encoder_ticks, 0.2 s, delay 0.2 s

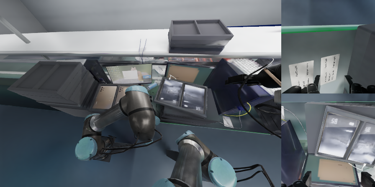R joints 45 -128 111 -95 -70 -41, 370 -403 680, 49 1 -87, 0 100 1, 88. L joints 19 -33 122 -162 -55 -77, 397 70 33, 47 41 -78, -11 90 41, 46. Camera 62 -12 1033, 51 14 -85, 13 -99 -9
2557,594,3316,971,1256,1581,88,2259,1672,3440,202,1425,1177,46

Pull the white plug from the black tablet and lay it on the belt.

2557,594,3316,971,1256,1581,88,2245,1586,3475,245,1416,1178,46
